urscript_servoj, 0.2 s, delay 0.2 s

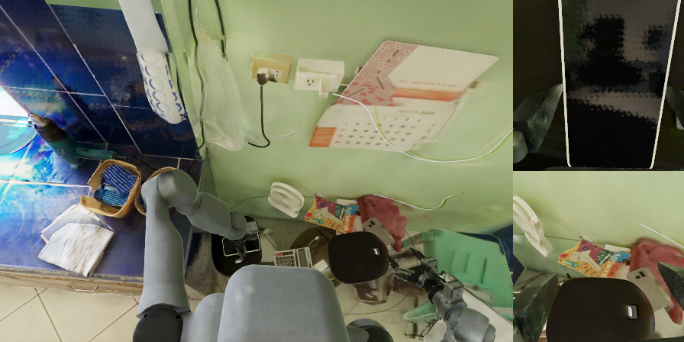R joints -109 65 87 114 22 -24 -58, 302 -468 388, 77 27 -57, 35 -94 2, 88. L joints 156 78 -59 -88 -89 21 -5, 360 100 85, 3 -9 -100, -97 -26 0, 87. Camera 33 41 1440, 46 1 -89, 8 -100 2
servoj([-1.9001, 1.1422, 1.5259, 1.9835, 0.3797, -0.4166, -1.0153]) # right
rq_move(0) # right
servoj([2.7257, 1.3646, -1.0371, -1.5407, -1.5460, 0.3687, -0.0872]) # left
rq_move(2) # left

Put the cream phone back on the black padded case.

servoj([2.6233, 1.3309, -1.0497, -1.6500, -1.5715, 0.4058, -0.0928]) # left
rq_move(0) # left
